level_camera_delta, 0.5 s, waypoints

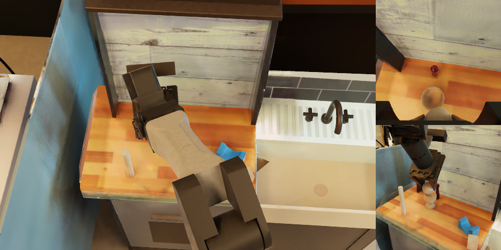R -63 912 496, -4 79 61, 100 -1 9, 39. Camera 1017, 0 88 48, 100 0 0

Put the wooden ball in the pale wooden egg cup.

R494487512505501502493
